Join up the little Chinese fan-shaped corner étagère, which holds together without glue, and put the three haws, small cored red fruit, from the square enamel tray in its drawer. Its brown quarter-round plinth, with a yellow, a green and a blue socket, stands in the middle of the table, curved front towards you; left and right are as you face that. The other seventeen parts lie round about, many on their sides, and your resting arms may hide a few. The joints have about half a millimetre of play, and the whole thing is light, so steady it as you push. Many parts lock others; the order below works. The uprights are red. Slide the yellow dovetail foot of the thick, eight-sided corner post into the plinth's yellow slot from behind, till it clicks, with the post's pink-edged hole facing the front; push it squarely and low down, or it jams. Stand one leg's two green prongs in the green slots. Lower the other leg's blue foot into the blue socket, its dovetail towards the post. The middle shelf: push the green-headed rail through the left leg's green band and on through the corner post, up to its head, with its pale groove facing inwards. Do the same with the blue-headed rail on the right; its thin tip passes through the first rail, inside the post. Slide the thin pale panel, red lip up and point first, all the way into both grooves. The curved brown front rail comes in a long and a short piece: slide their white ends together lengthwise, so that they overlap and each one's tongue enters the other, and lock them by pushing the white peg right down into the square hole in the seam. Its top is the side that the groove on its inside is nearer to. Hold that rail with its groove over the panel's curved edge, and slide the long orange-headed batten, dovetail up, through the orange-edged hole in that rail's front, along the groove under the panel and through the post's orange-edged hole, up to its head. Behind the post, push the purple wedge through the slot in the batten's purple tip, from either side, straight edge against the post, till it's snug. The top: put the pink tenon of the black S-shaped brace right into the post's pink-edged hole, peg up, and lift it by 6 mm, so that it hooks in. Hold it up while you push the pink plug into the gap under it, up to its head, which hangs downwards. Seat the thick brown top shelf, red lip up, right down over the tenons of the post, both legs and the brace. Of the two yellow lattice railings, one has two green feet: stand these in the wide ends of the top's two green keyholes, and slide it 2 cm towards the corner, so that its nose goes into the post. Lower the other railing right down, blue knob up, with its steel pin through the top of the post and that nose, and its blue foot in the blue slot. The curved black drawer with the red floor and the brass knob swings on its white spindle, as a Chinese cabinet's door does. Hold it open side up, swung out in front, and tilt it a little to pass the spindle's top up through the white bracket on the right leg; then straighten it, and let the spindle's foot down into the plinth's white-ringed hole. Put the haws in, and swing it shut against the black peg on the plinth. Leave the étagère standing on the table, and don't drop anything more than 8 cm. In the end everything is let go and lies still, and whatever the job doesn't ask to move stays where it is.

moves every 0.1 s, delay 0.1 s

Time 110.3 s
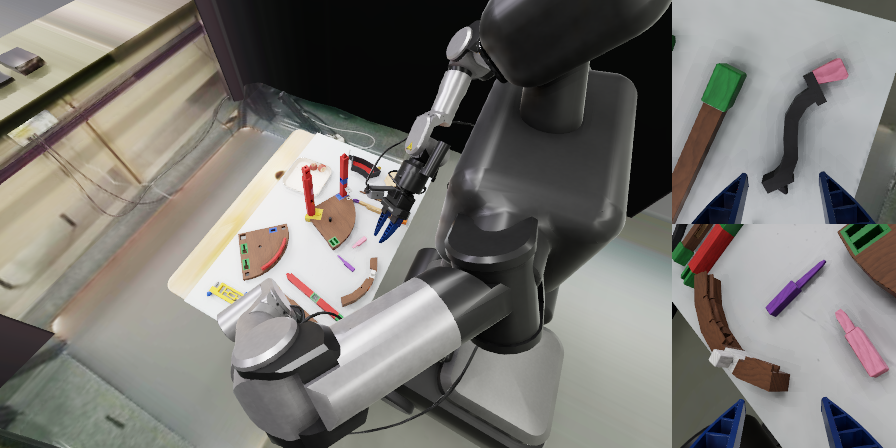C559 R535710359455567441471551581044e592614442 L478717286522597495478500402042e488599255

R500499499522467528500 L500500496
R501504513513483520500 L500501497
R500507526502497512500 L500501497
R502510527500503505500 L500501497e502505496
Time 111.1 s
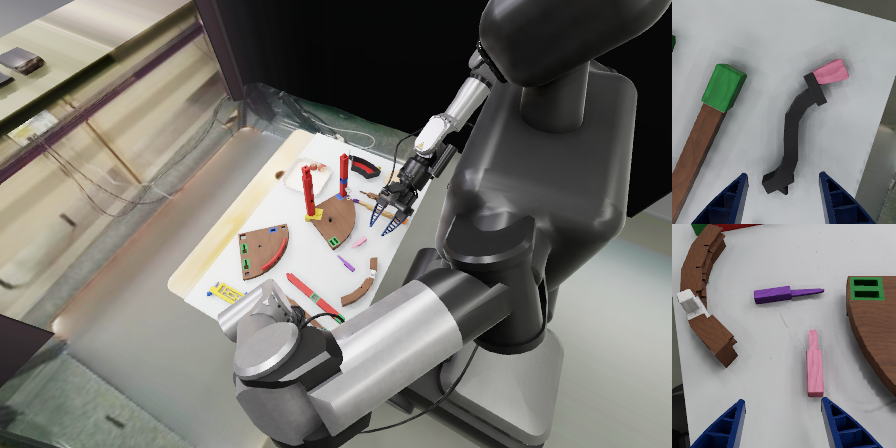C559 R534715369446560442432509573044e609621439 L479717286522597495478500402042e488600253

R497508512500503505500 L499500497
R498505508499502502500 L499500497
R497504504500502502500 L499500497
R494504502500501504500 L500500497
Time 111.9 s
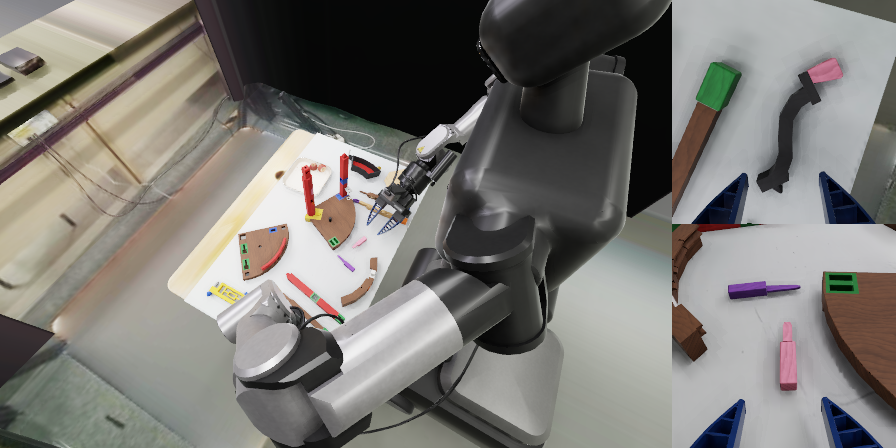C559 R532719373437554443434502575044e620631429 L478717285522597495478500402042e488600253

R497503501
R498500502
R498499502
hold
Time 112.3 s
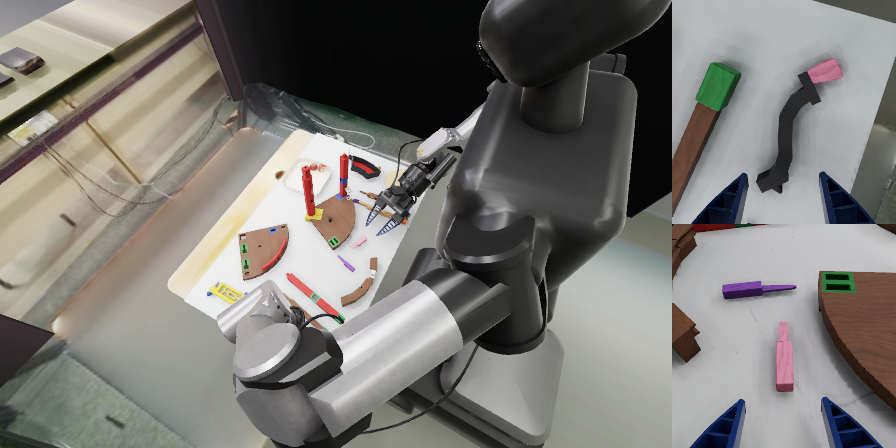C559 R531720373436552444435501576044e621634426 L478717285522597495478500402042e488600253

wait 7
R495505496500500500493 L502508499500500500492
R491510493500500500493 L504514499500500500492
R491511490500500500495 L505515499500500500495
R494509492 L503512500
R497505495 L501507500
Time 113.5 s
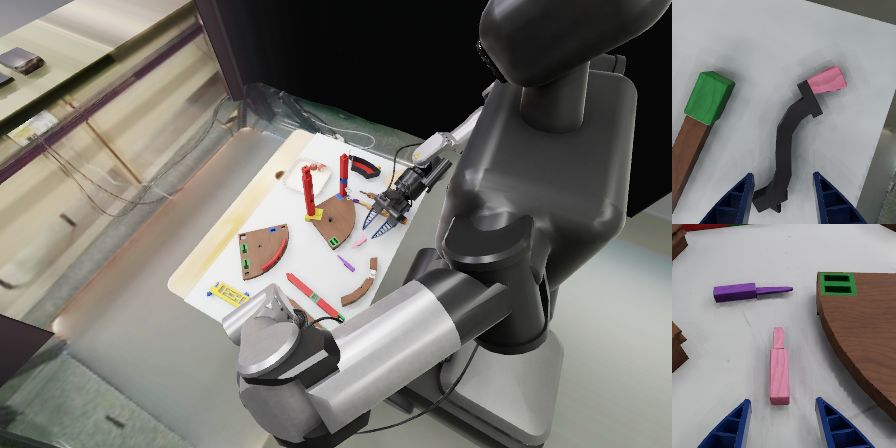C559 R528723371435552445436501576038e619636425 L480722285522597494478499402035e488602254

R497505496 L501506500
R497505496 L501506500
R497505495 L502506500
R497505496 L501506500
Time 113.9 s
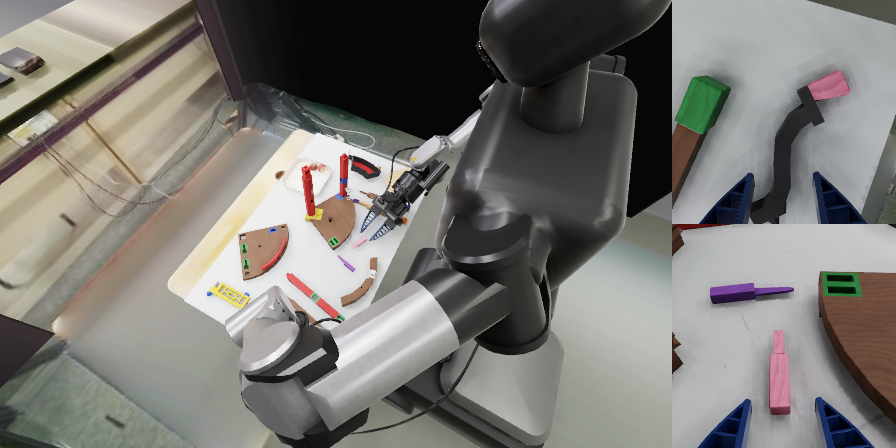C559 R526725369435552445436501577037e617638423 L480724284522597494478499402035e489604255

R497505495 L501507500
R497505495 L502507501
R498504496 L501504501
R499502497500499500463 L500502501500500500466
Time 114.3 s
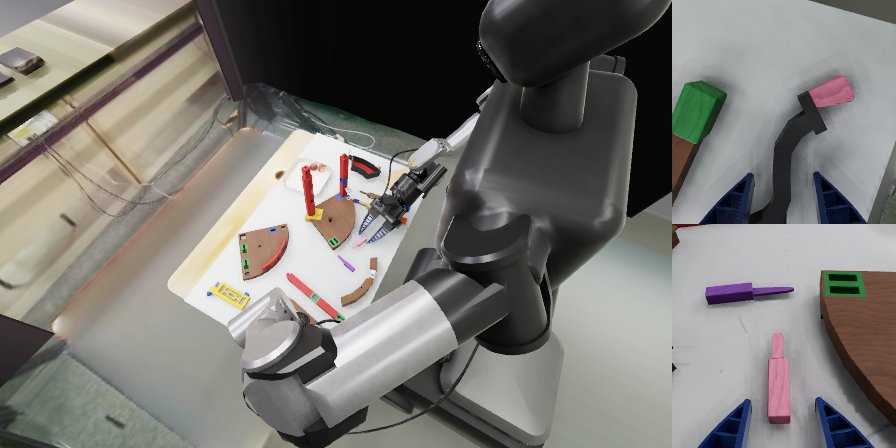C559 R525726368435552445436501577037e616639422 L481726284522597494478499402035e489605255

R501501498500499500463 L500501500500499500466
R501501498500499500478 L500501501500500500480
R501501498500499500488 L500501501500500500491
R501501498500500500488 L500500501500500500491
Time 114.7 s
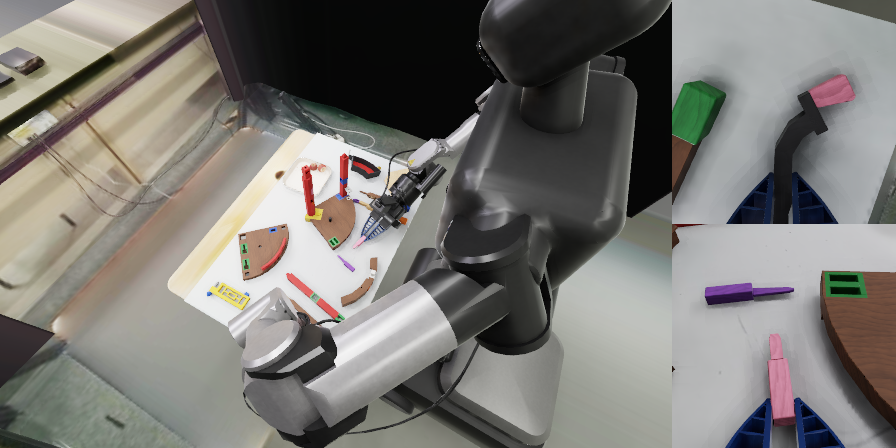C559 R525727368435552444435501576013e615640422 L481726284522597494478499402010e489606255

R501501498500500500489 L500500501500500500492
R501501498
R501501498
R501501498
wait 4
R501490500 L500490501
R501479500 L500479501
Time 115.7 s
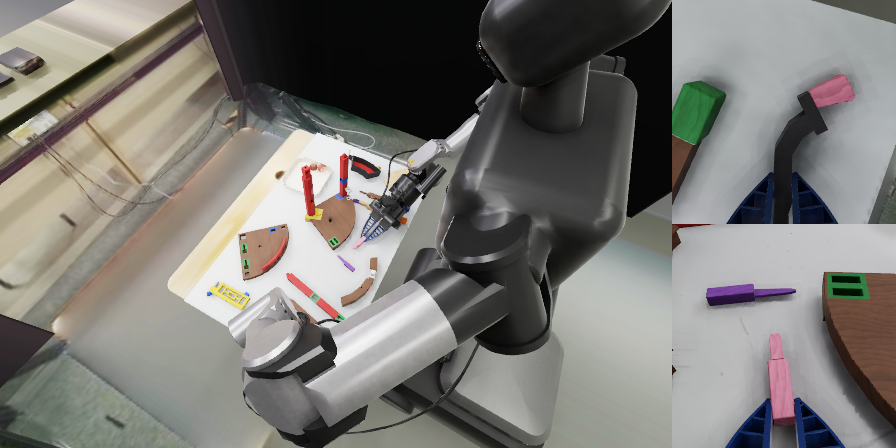C559 R525726367435552444435501576013e615639422 L481726285522597494478499402010e489605255

R499475502500504500490 L494476494504496500492
R497479503501508500490 L490479489507493500492
R494478507500513500490 L489476487510488500492
R491475513499516501490 L491472492513486499492
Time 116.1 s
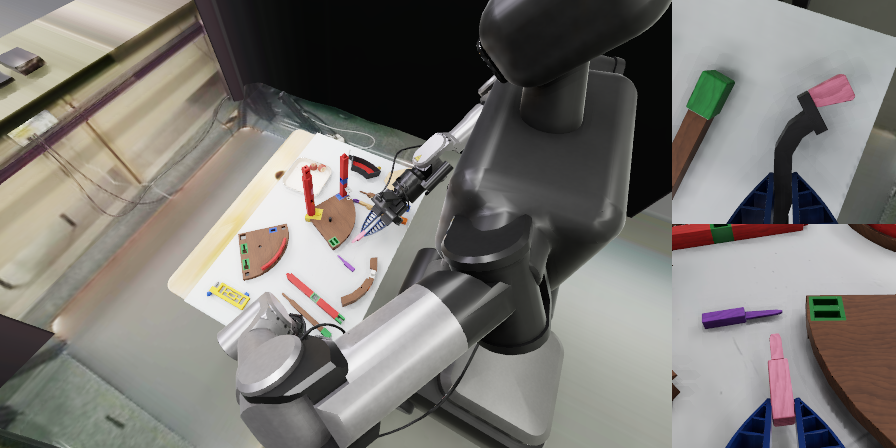C559 R524718369431553451443500582013e617634427 L479717283523597503485506401010e491598249

R486474520499518501490 L492470499513485499492
R482476525500518500490 L495471507513485498492
R479478526500517500490 L498473516513487497492
R478480525500516501490 L499476520512488497492
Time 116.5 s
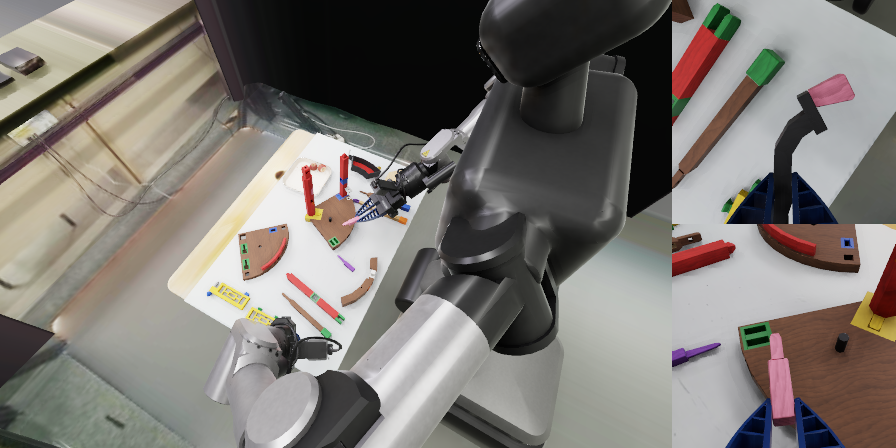C559 R518709378421553471466500594013e620632429 L477705284523594526505526403010e496591239

R484485517500511501490 L500483516508492498492
R483487515499510501490e491500503 L502485518507492498492
R481487517499512501490 L504482526509490497492
R482487515500511501490 L504483525509491497492
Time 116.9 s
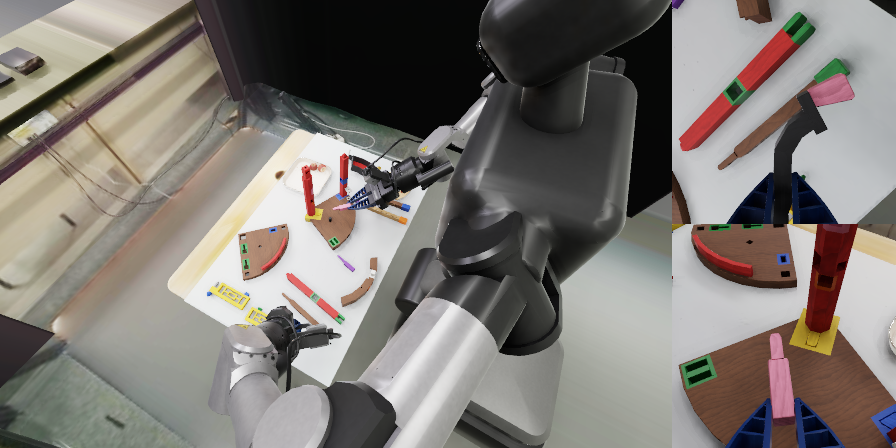C559 R511705387417553487484500599013e618632430 L478698293522588542519538409010e499588236

R483489510499510501490 L504485525508492498492
R483489510500511501490 L506485529508492497492
R483489509500512501490 L507484532509493496492
R483490503499514501490 L506486532509493496492
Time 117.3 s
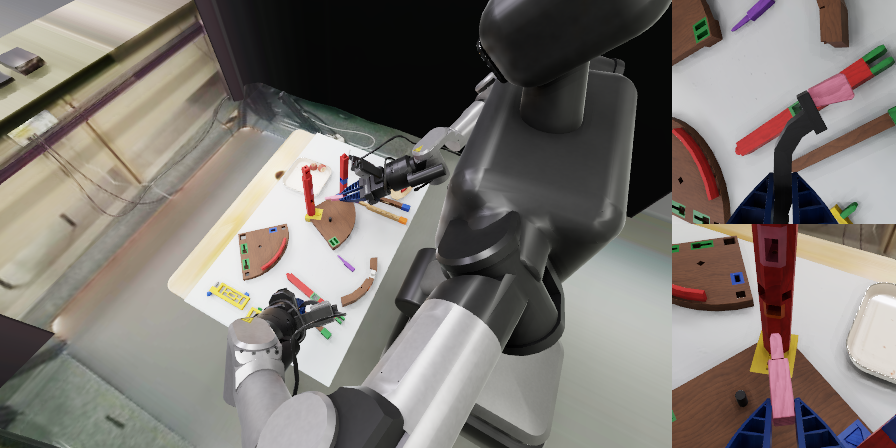C559 R505702393415553501501499600013e614635427 L480691305521581555532547418010e500588235

R483491499499515501490 L507488533508493497492
R487493496499510501490 L506492523505495498492
R491495493500509501490 L503496509498482486492
R494498492500510501490 L500499501492468473492
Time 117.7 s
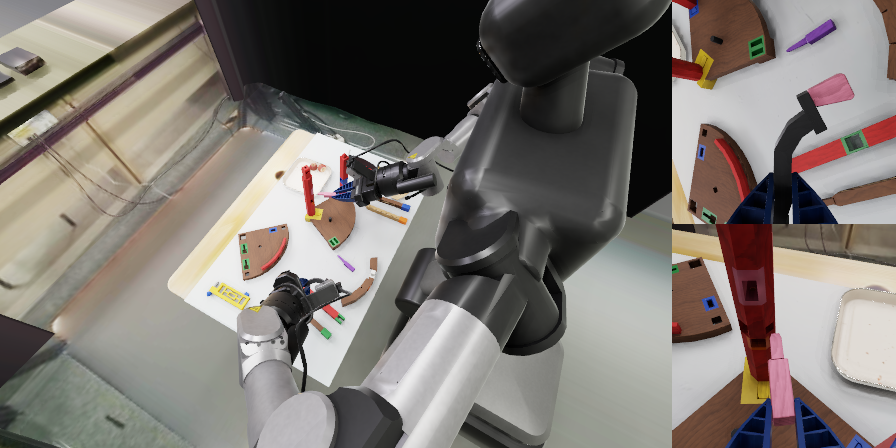C559 R500699393417553516519499598013e610642420 L483688316519575563546550427010e499588236

R496499490499506501490 L499499500491464470492
R499500497 L497499500491464470492
L498499499491465470492
L498499499491464470492
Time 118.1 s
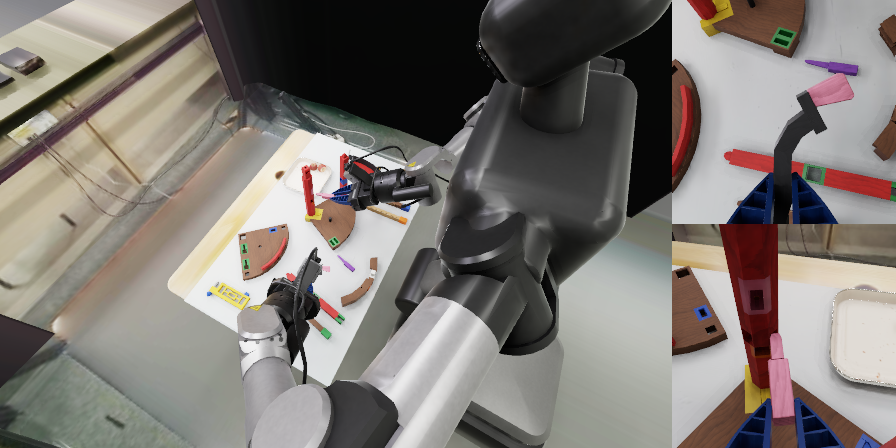C559 R499699391418552522526499597012e608646415 L483688316519574564591510461010e498587237

L499499500491464470492
L498499500491464470492
L498499500491464470492
L498499500491464470492
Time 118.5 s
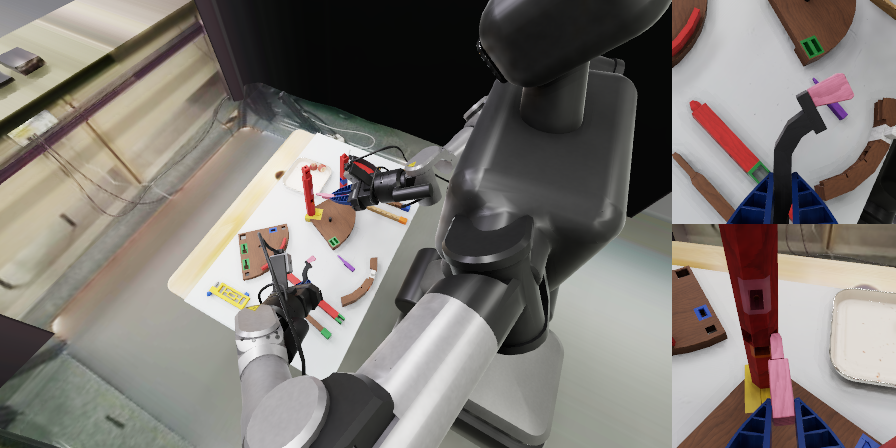C559 R499699391418552522526499597012e608646415 L484688316519574564592463516010e497585238

L498499500491465470492
L498499500491465470491
L499499500490464469491
L499499500490464469491
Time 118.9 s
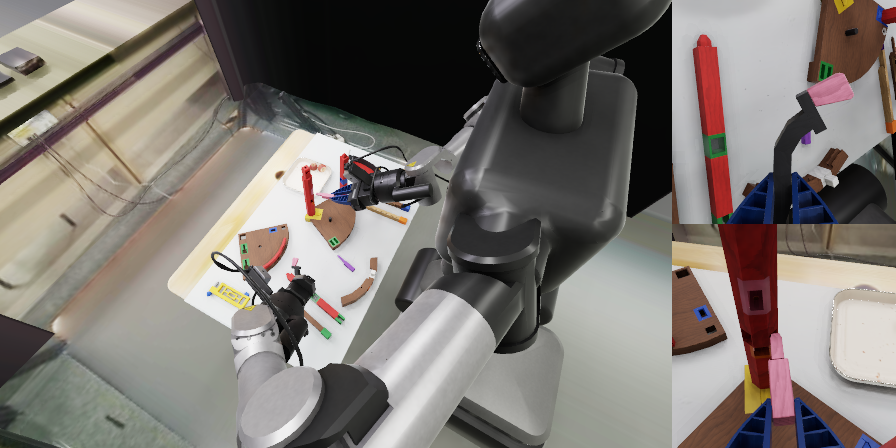C559 R499699391418552522526499597012e608646415 L483687316519574564544435562010e496584240

L498499500491465470491e502503497
L498499500491465470491e503505496
L499500499491464470491
L499500498491464470491
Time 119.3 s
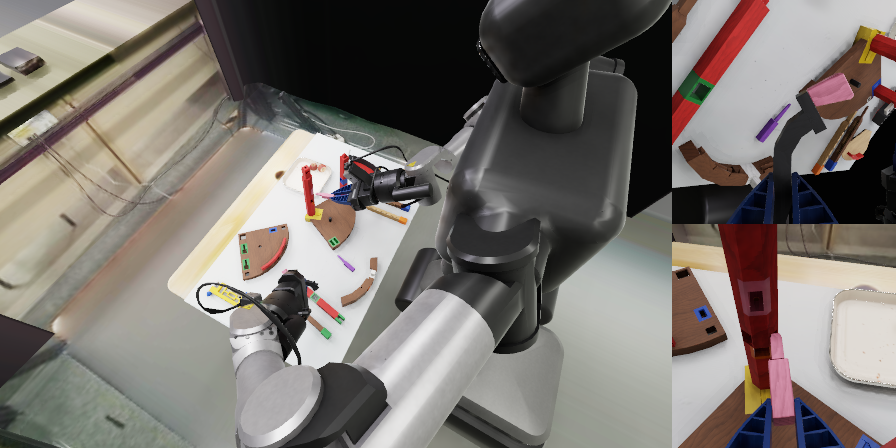C559 R499699391418552522526499597012e608646415 L483687317520574564475441577010e496584240

L502495513498477481491
L505491528505490493491
L506492525506496497491
L506494524506496497491e501511498
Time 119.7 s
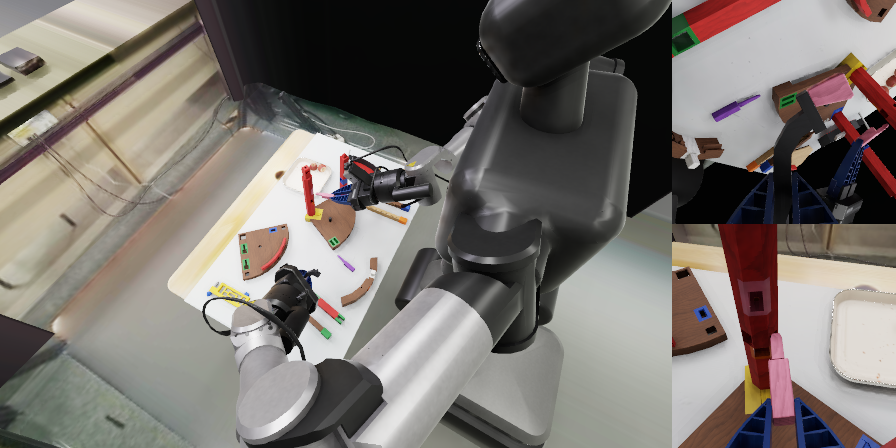C559 R499699391418552522526500597012e608646415 L485685323518570569441452565010e495585241

L507493530507494497491e500514499
L510492535508494496491
L506495520504497497491
L506496520504497497491
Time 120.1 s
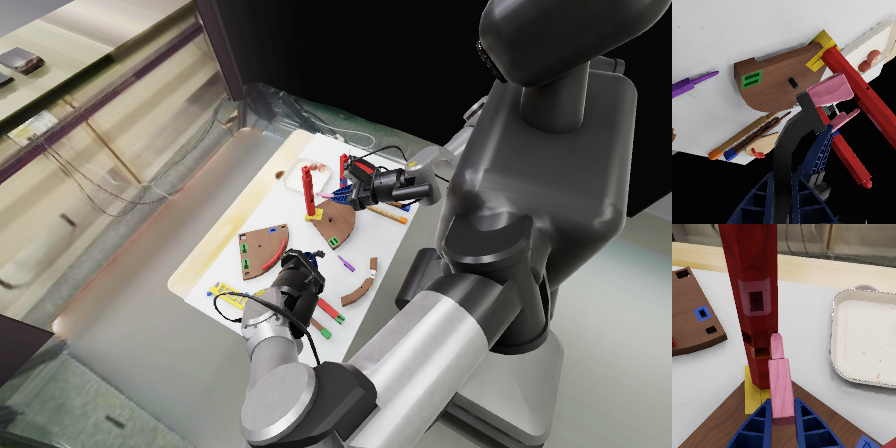C559 R499699391418552522526500597012e608646415 L488683335517563576434450556010e495590242

L506495529507495496491
L511493535508495495491
L506496520504497497491
L506497520505497497491
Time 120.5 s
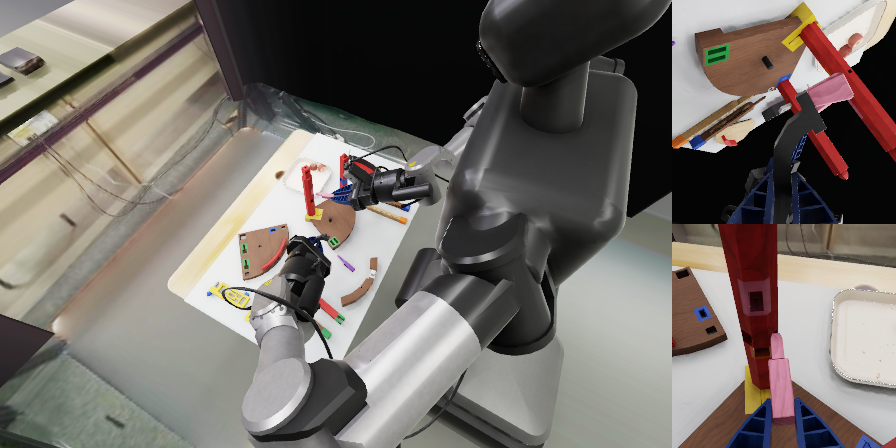C559 R499699391418552522526500597012e608646415 L490681345515556582429449548010e493596244

L506497529507495496491
L510496535508495495491
L505497520505497497491
L505499520505497497491
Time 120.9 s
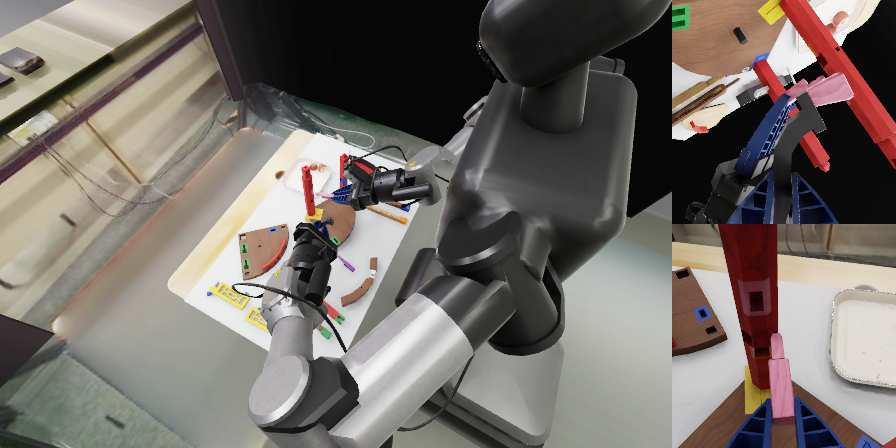C559 R499699391418552522526500597012e608646415 L494679357514547587424449540010e493605246

L505500528507495496491
L510498535508495494491
L504500520505496496491
L505501520506497496491
